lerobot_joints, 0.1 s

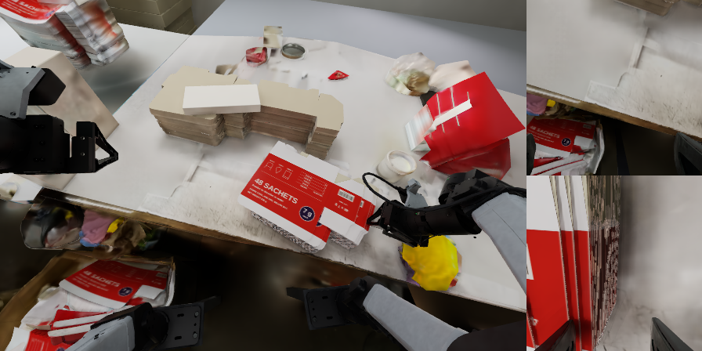R joints -46 74 47 -62 -15 -12, 169 -343 77, 20 16 -97, -53 -81 -25, 50. L joints 12 76 97 -84 6 12, 270 270 304, 47 0 -88, -2 -100 -1, 98. Camera 68 1 551, 50 -9 -86, -10 -99 5
{"right_j1.pos": -45.8, "right_j2.pos": 73.7, "right_j3.pos": 47.2, "right_j4.pos": -62.0, "right_j5.pos": -14.7, "right_j6.pos": -12.3, "right_grip.pos": 51, "left_j1.pos": 12.0, "left_j2.pos": 75.9, "left_j3.pos": 97.4, "left_j4.pos": -83.9, "left_j5.pos": 5.6, "left_j6.pos": 11.7, "left_grip.pos": 100}

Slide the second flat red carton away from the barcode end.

{"right_j1.pos": -44.0, "right_j2.pos": 73.7, "right_j3.pos": 47.1, "right_j4.pos": -61.0, "right_j5.pos": -14.8, "right_j6.pos": -12.3, "right_grip.pos": 52, "left_j1.pos": 12.0, "left_j2.pos": 75.9, "left_j3.pos": 97.4, "left_j4.pos": -83.9, "left_j5.pos": 5.6, "left_j6.pos": 11.7, "left_grip.pos": 100}
